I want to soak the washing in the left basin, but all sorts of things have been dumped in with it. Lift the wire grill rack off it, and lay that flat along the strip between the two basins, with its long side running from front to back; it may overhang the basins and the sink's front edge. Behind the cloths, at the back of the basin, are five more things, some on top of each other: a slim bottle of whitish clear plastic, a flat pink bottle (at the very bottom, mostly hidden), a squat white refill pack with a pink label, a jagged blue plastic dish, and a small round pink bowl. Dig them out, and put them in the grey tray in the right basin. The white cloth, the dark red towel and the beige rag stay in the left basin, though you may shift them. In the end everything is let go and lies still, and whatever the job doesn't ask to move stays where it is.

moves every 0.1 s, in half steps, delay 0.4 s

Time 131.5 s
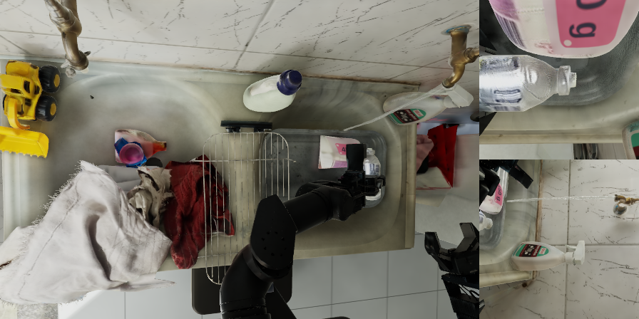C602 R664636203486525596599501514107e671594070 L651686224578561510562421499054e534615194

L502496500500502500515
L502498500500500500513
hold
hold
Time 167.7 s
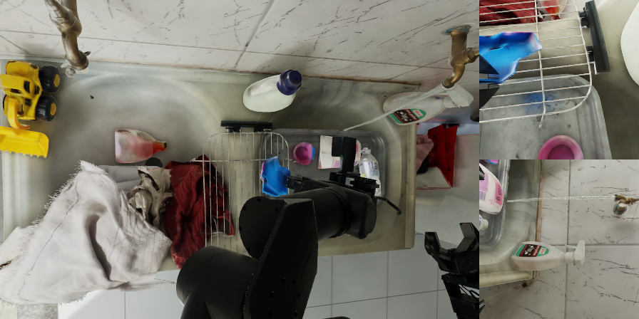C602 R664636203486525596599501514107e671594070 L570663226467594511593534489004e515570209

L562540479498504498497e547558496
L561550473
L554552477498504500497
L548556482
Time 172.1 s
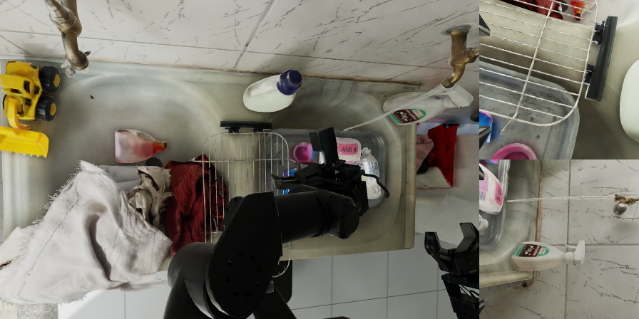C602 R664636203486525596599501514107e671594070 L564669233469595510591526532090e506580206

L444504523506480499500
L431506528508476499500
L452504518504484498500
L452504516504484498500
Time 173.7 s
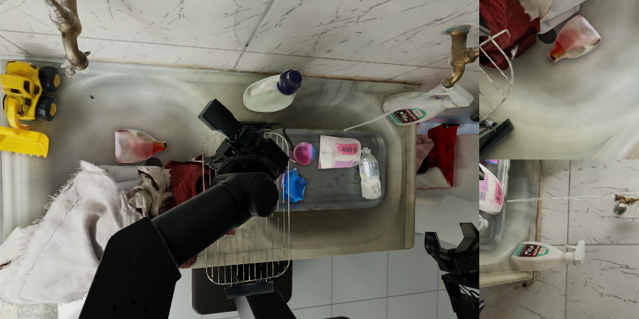C602 R664636203486525596599501514107e671594070 L520672252470595511561511578090e481580195

L446524515506478497500
L436524517506476497500
L439530513504478498500
L441538511504478498500e492538481
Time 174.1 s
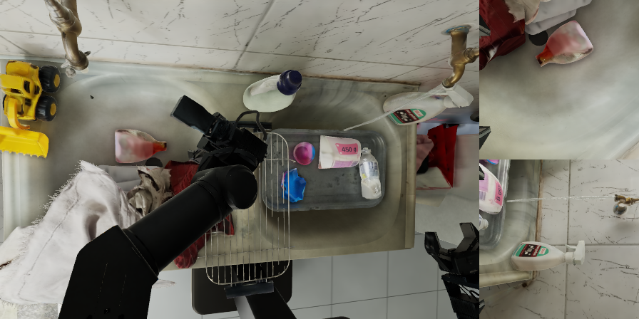C602 R664636203486525596599501514107e671594070 L510673256470595511550506586090e478583192

L449536506504480498500e492540481
L454548496504480496500
L454554498506482497500
L456550494502484498500
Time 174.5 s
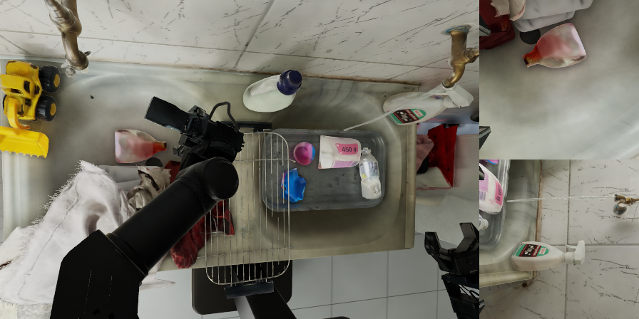C602 R664636203486525596599501514107e671594070 L499678260470595511538501593090e476585190

L463552491502486498500
L469560489504486498500e507548485
L469564483502486498500e510552483
L476570478500486498500
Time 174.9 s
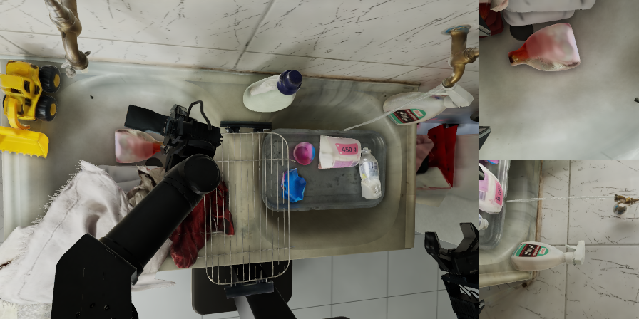C602 R664636203486525596599501514107e671594070 L489686261470595511525497597090e476592187

L480572478500488498500
L484572479502490498500
L487550483500494500500e513540485
L491542483500496500500e513538485
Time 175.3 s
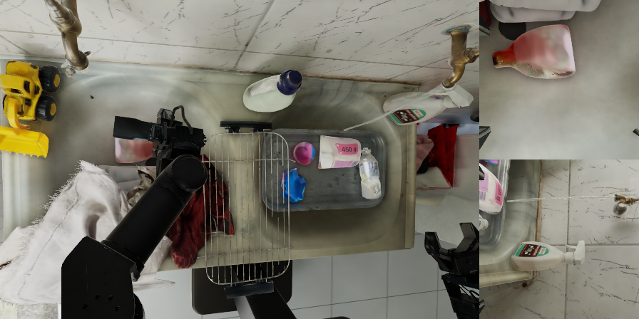C602 R664636203486525596599501514107e671594070 L482697259470595511515493599090e477600185

L493542485500494496500
L493542483500494498500
L495532490
L499526490500496500500
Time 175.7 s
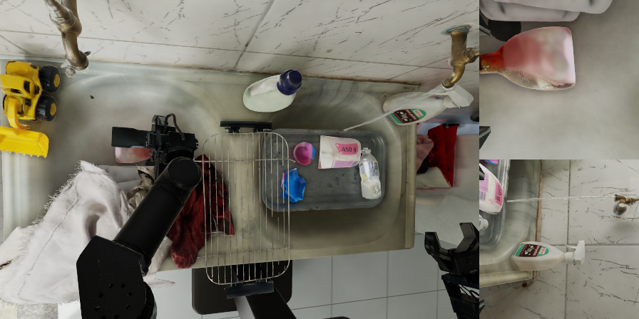C602 R664636203486525596599501514107e671594070 L478709257470595511509491599090e481607183

L499522492
L499518494e511522489
L499516494e509520489
L501518490498496496500
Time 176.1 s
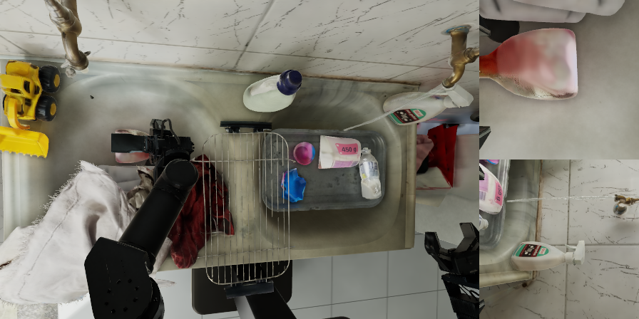C602 R664636203486525596599501514107e671594070 L476715255470595511506491599090e483611182

L503516492
L500512496
L500512496
L502508496
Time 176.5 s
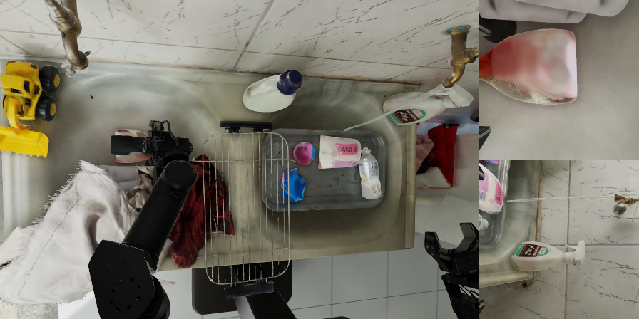C602 R664636203486525596599501514107e671594070 L476717254470595510505491599090e484613181

L504506496
L504504498
L504504498
L504502498
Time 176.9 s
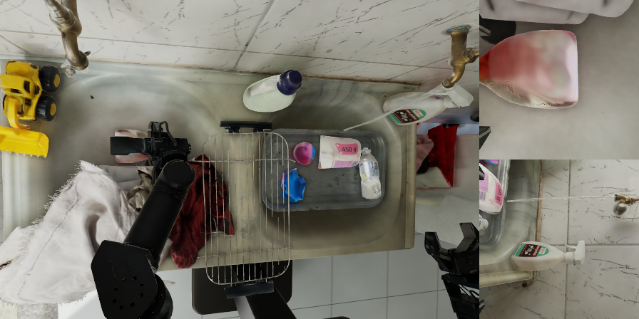C602 R664636203486525596599501514107e671594070 L475719253470595510505491599090e485614181

L504502498
L502502498
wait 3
L500524496
L499544494
L495548490
L493538491
L493530491
L495524494
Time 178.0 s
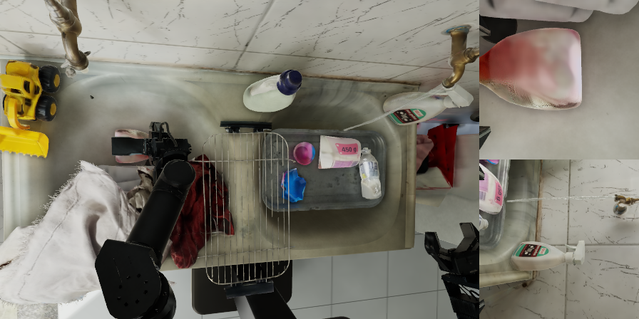C602 R664636203486525596599501514107e671594070 L476722253471595511505491599090e488616181

L495518494
L496514496
L494512495
L494512495
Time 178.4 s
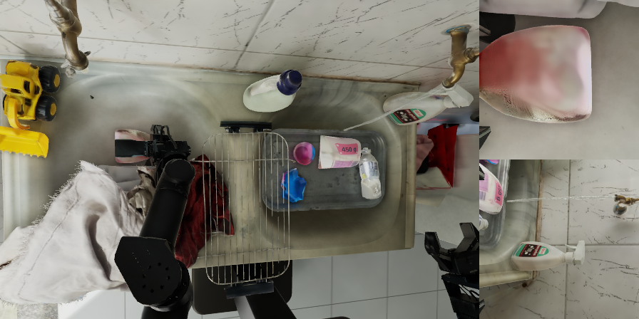C602 R664636203486525596599501514107e671594070 L475730252471595510505491599090e495620183

L494512497
L496510498
L496502500502500502460e508506497
L496496502502500502460e485502493
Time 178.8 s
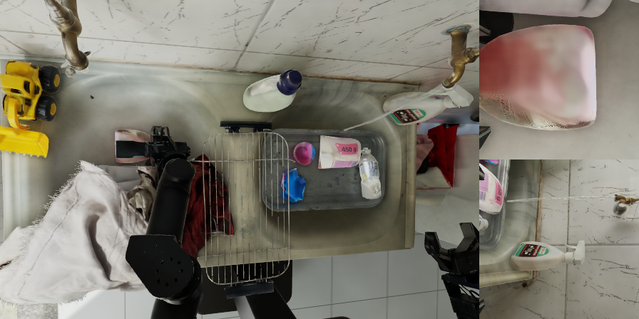C602 R664636203486525596599501514107e671594070 L475733252471595510505491599090e500621184

L498498498500498498460
L496500498498498500460
L494500497500500500460
L494498497500500502460e494500497
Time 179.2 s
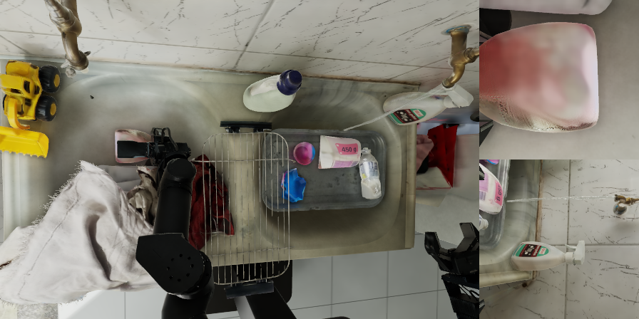C602 R664636203486525596599501514107e671594070 L475734252470595511506490599076e504623185

L494500497
L496500500
hold
hold
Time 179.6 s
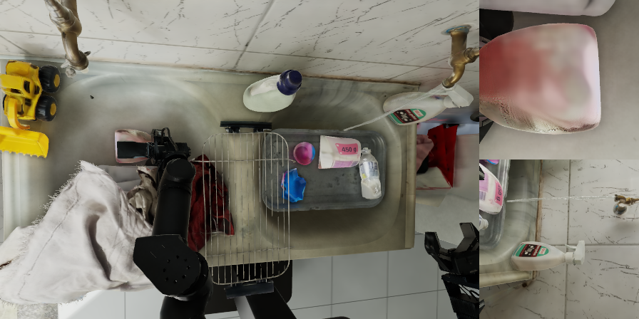C602 R664636203486525596599501514107e671594070 L475734251471595511505491599071e504623184

L497454512
L498410524
L495382534e387446478
L503380540
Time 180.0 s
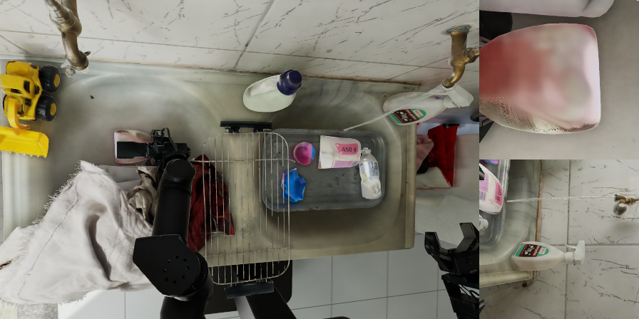C602 R664636203486525596599501514107e671594070 L475734251471595510505491599071e500621183

L502426528
L499470516
L498496502
L498496502
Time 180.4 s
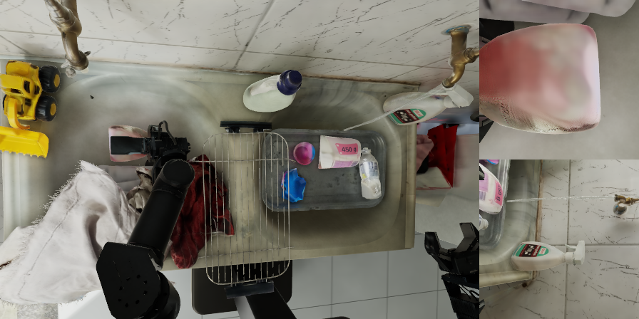C602 R664636203486525596599501514107e671594070 L475718254470595508504492600071e487616181

L496496502
L498498502
hold
hold
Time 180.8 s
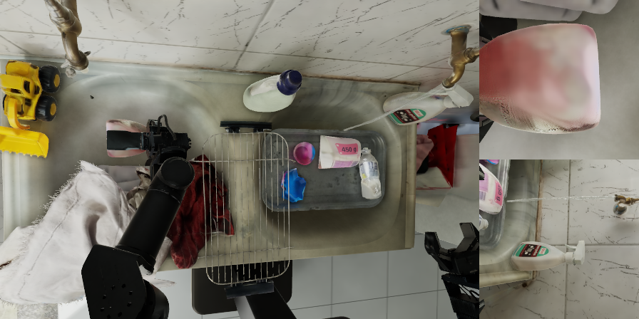C602 R664636203486525596599501514107e671594070 L475712257471595510505491599071e482612180

hold
L511452507498516498490
L523406512496532498490
L525382518496538498490
L529386515496540498490
L531396513496540498490
L531402509496540498490
L536414503496540498490
L538422499496538498490
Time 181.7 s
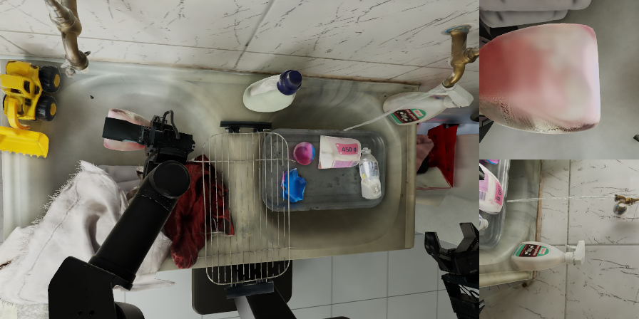C602 R664636203486525596599501514107e671594070 L479695258474596512526495596071e473604178

L543436494496538496490
L545444490496540496490
L548456484496540498490e490466501
L550464480496538498490e494468503
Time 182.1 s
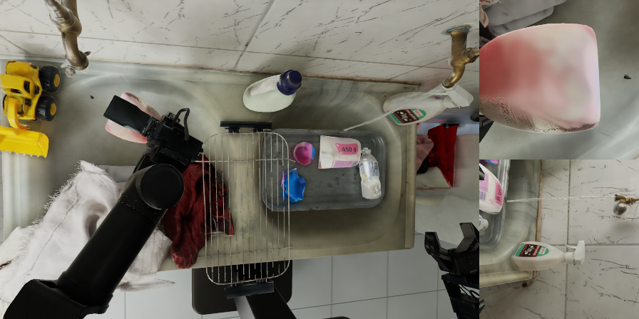C602 R664636203486525596599501514107e671594070 L486677258480597515553498585071e466594176

L553476472496538498490
L557484471496540498490
L559492467494540497490
L559492467494540497490
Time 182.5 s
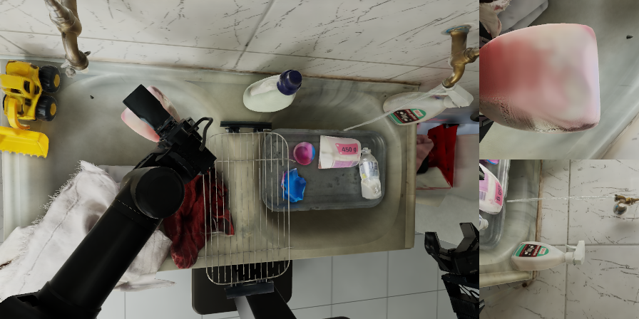C602 R664636203486525596599501514107e671594070 L496667255487598516575499566071e464588175

L563494467496540498490
L563494467496540498490
L567494466494540495490
L569494468496540496490
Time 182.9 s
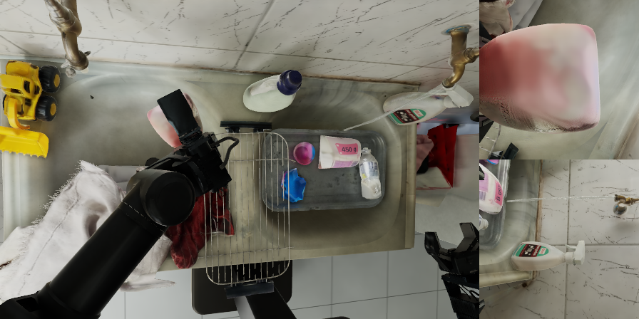C602 R664636203486525596599501514107e671594070 L507664249492599515590500543071e464586176

L571496470496540498490e520488530
L571498470496540498490e525488534
L544496484498526498490
L545498486498524498490
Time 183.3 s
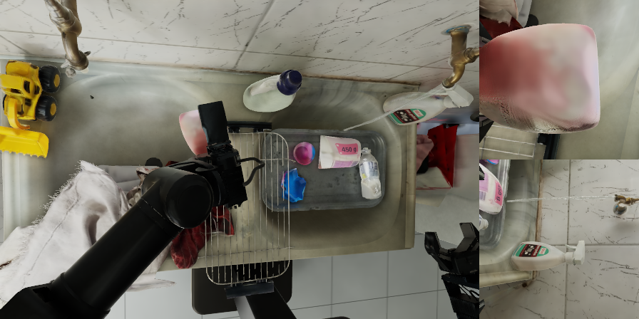C602 R664636203486525596599501514107e671594070 L521663241499599513599499512071e466585179

L560500479498530498490
L552498482498524498490
L550498484498524498490
L562500481498532496490
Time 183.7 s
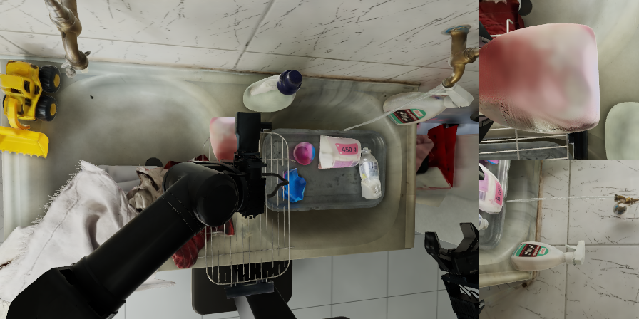C602 R664636203486525596599501514107e671594070 L531663237503599511600498492071e469584184

L556500485498526496490
L553500487500524498490
L561500485500530498490
L560500483498526498490
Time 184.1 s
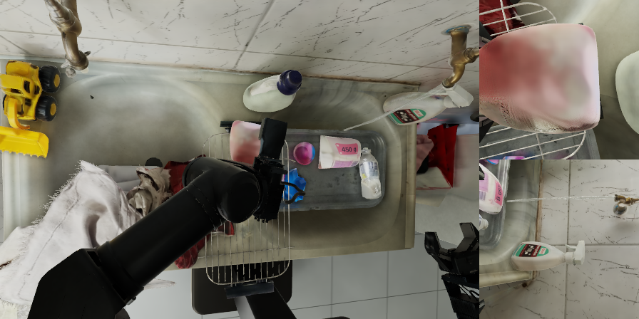C602 R664636203486525596599501514107e671594070 L543663233507599509595496470071e475585189

L557500487498524498490
L565502486498528496490e549490532
L561502487500526496490e546490530
L559500491500526498490
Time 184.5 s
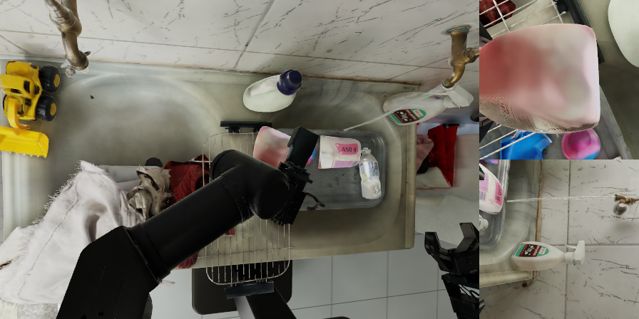C602 R664636203486525596599501514107e671594070 L553663230510599507589494455071e482585194

L567502488500528498490
L565500488500526496490
L565500488498526496490
L569502488500528496490
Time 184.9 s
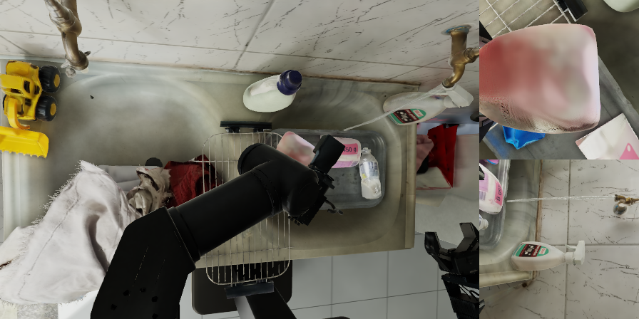C602 R664636203486525596599501514107e671594070 L565664228513599504579492440071e490585200

L567500486500526496490
L565500486498526496490
L569502486498528496490
L568502484498524496490e565486514
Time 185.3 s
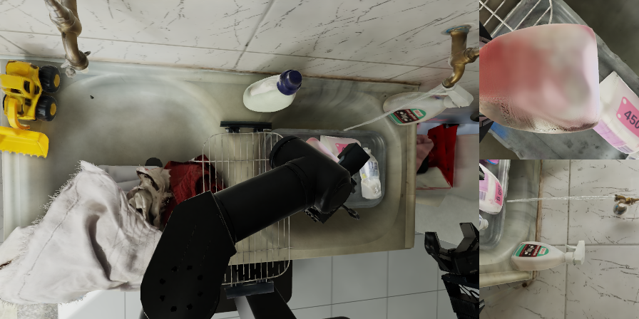C602 R664636203486525596599501514107e671594070 L579664225516599502564491423071e503585205

L566506484498526496490e565484510
L565510488502532498490
L553508487500526498490
L548524482498528496490
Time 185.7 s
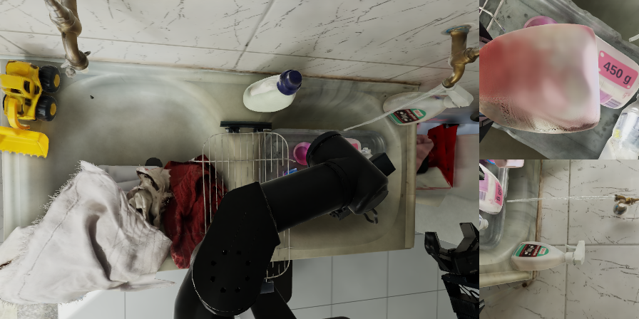C602 R664636203486525596599501514107e671594070 L591665223519598498550489414071e514585207

L546542484500534496490
L532530479498522498490e534500497
L518540479498522498490
L513552489500526498490
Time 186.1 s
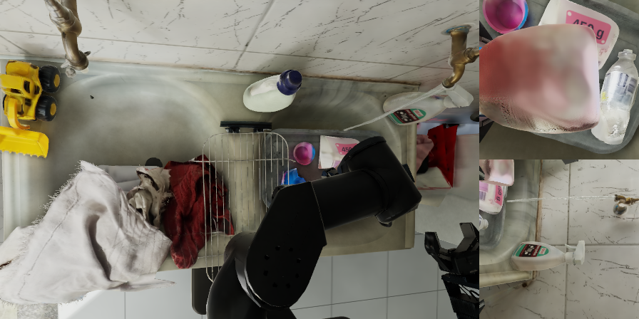C602 R664636203486525596599501514107e671594070 L603668221520598495529489405071e527584208

L514550479500524500490
L510544483498514500490
L505538486496508500490
L505534488
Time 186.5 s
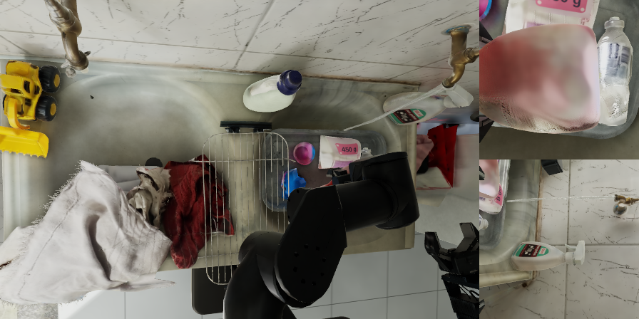C602 R664636203486525596599501514107e671594070 L609676218521597490510488401071e532586207

L507528487496502498490
L507522487
L505518492498502500490
L505514494500502500490
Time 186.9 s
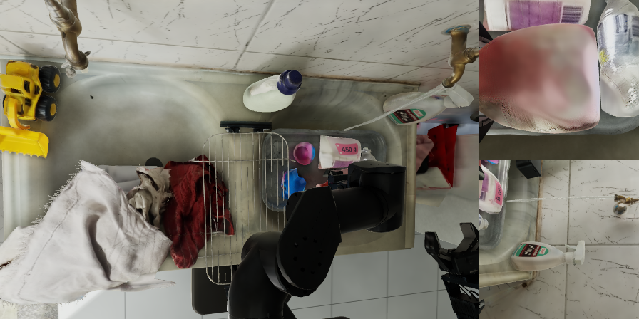C602 R664636203486525596599501514107e671594070 L609684218520597489502489401071e534592206

L507512487e501516494
L505512492498502498490
L503512494
L501514494498502500490
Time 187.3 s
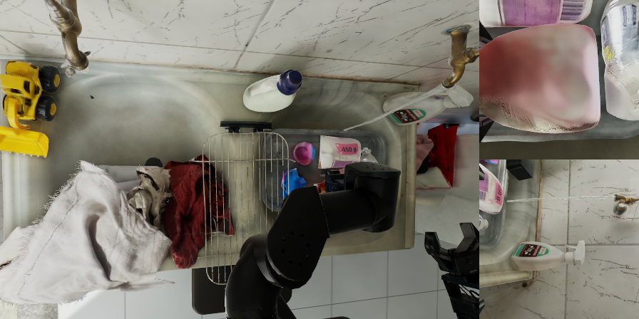C602 R664636203486525596599501514107e671594070 L610687217520597489501488401071e534597204

L503510494e503518492
L503504492
L505500492
L503500494
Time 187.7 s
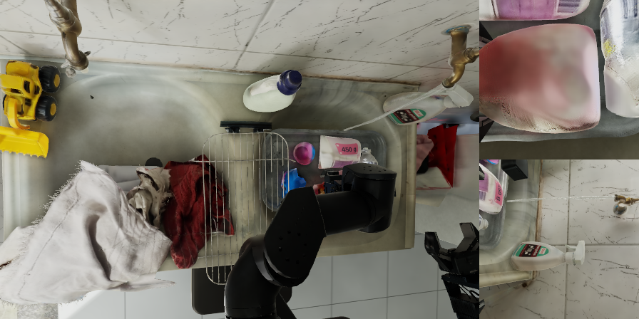C602 R664636203486525596599501514107e671594070 L610689216521597488500488401071e534599203

L502500496
L502500496
hold
L500498498500500500516
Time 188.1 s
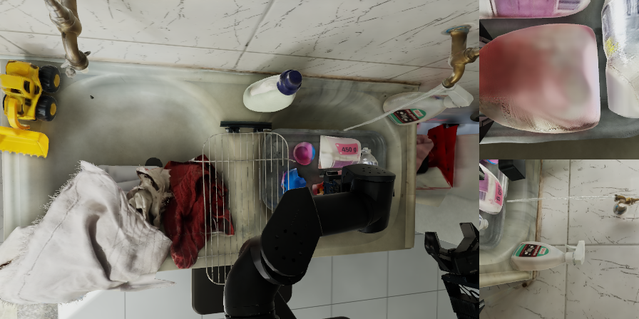C602 R664636203486525596599501514107e671594070 L611690216521597488500488401071e534601202

L500496498500500500516
L502498498500500500514
hold
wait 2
L492464503
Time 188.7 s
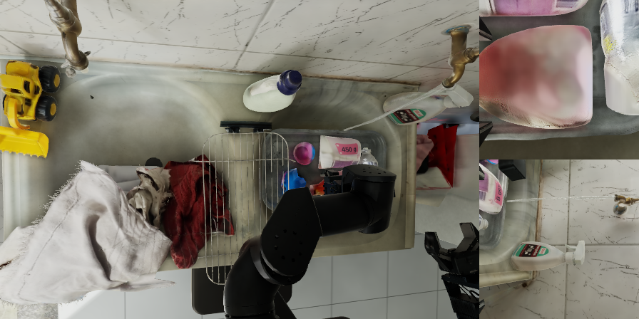C602 R664636203486525596599501514107e671594070 L611690216521597488500487401084e534601202

L483426507
L477406516502496500505
L469408515502490500505
L461414511500486498512
L455416506500482498510e447464511
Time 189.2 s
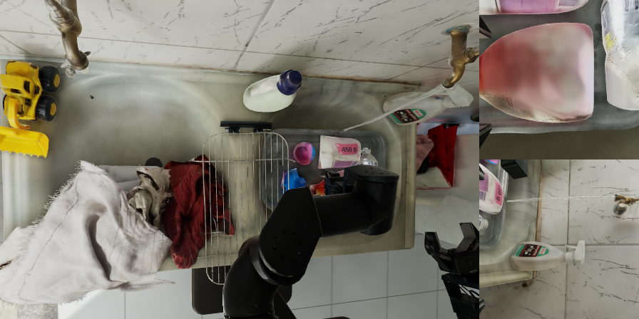C602 R664636203486525596599501514107e671594070 L610686215520597487500486401086e533600203

L451418504500480498514e447462511
L444418515502480500510
L469452511500488500506
L493484507e492488501
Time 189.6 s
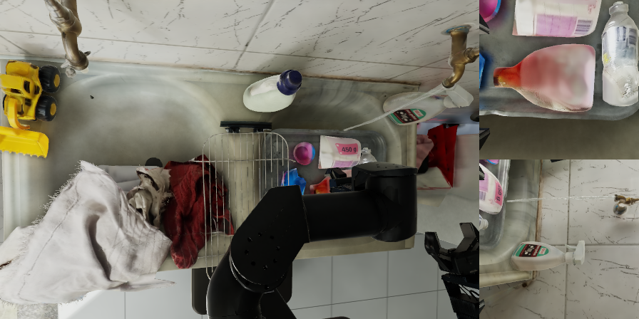C602 R664636203486525596599501514107e671594070 L601666215521597487509485402097e524594206

hold
hold
hold
hold
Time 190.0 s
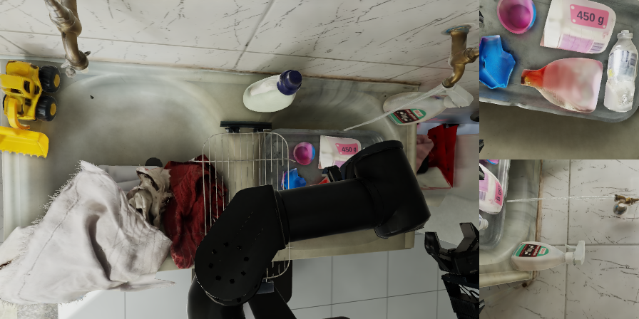C602 R664636203486525596599501514107e671594070 L595656217522597490518486403106e518590207

hold
hold
hold
hold
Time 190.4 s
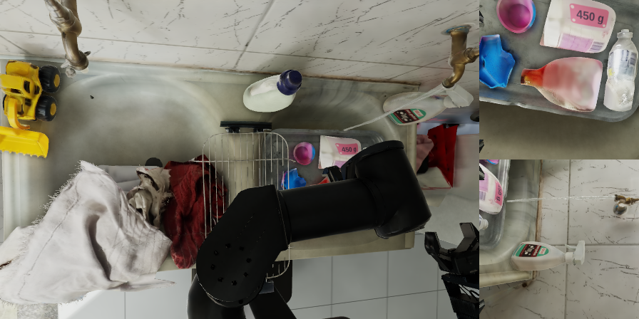C602 R664636203486525596599501514107e671594070 L595656217522597490518486403107e518589207

hold
hold
hold
hold
